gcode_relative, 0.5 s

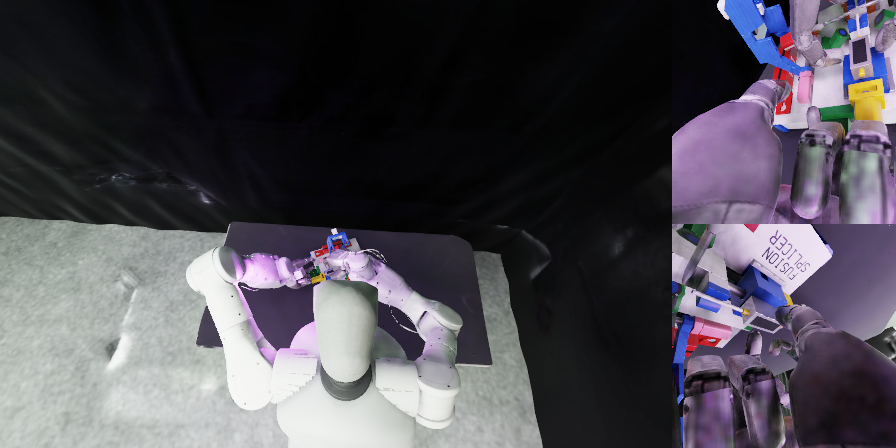R 445 72 106, -9 25 -96, -91 -41 -2, 27, tips -39 -77 199, -35 -109 197, -18 -75 99, 1 -78 91, 19 -87 80. L 466 145 116, 57 -78 -24, -33 5 -94, 29, tips -44 77 197, -42 114 197, -17 75 101, 3 76 93, 21 82 84. Camera -86 36 1324, 53 2 -85, 8 -100 2

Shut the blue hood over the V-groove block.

T1 G91 G1 X1.3 Y-5.2 Z21.8 A0.0 B0.0 C0.0 S29.7
T2 G91 G1 X0.0 Y0.0 Z0.0 A0.0 B0.0 C0.0 S31.1
